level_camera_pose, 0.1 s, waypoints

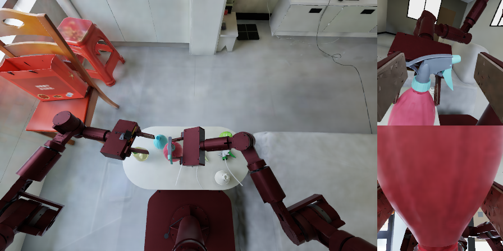R -68 639 128, -83 56 3, -3 0 -100, 67. L -148 541 128, 98 -7 -20, -21 -26 -94, 55. Base. Head 0 70. Camera 977, 0 94 34, 100 0 0
R483660282417556503497500400067 L463635282598493480479474406055 B500500500 E500500

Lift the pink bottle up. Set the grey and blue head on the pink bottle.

R483660282417556503496500400026 L466630282587509451466439428056 E500499
